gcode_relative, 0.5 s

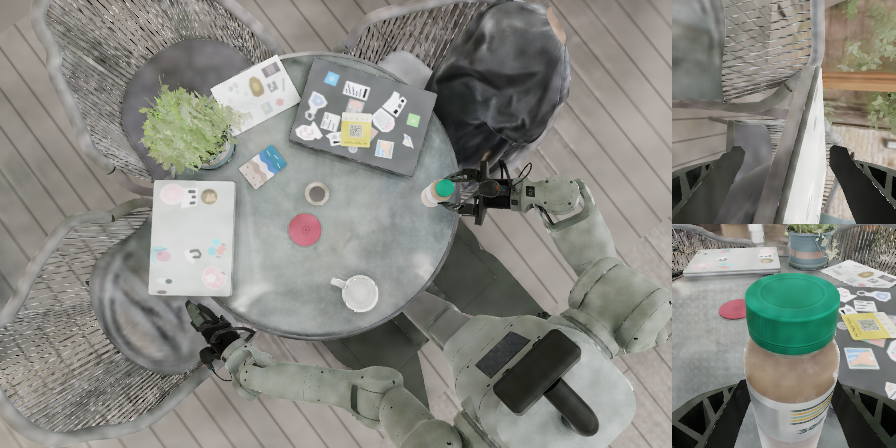R 310 -196 158, 66 58 -48, 65 -76 -1, 51. L 523 466 25, 94 9 -34, 34 4 94, 61. Camera 378 86 1230, 4 -4 -100, -68 -74 0

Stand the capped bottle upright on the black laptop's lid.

T1 G91 G1 X110.5 Y-57.8 Z7.5 A-0.1 B-0.2 C-15.2 S36.3
T2 G91 G1 X0.0 Y0.0 Z0.0 A0.0 B0.0 C0.0 S61.8
